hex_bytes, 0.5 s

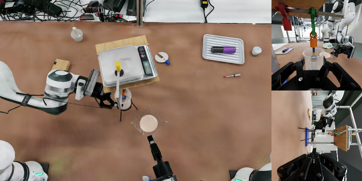R 58 888 167, -35 -1 94, -2 -100 -2, 2. L -62 825 340, 96 13 -26, -26 0 -97, 68. Camera 1023, -1 91 42, 100 1 0

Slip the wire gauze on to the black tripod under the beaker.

7F47FA87E8037F080DFEF800800800800800800B0D
